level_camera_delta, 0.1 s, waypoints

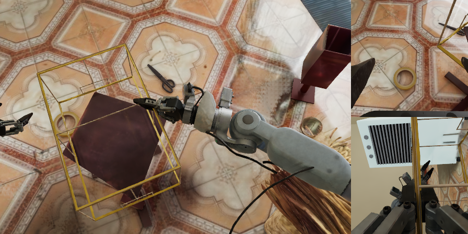R -100 730 385, -97 0 26, 0 100 0, 5. L -457 813 405, 28 57 78, 95 -3 -31, 101. Camera 1198, 0 91 42, 100 0 0

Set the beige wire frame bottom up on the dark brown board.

R501509500500501499495
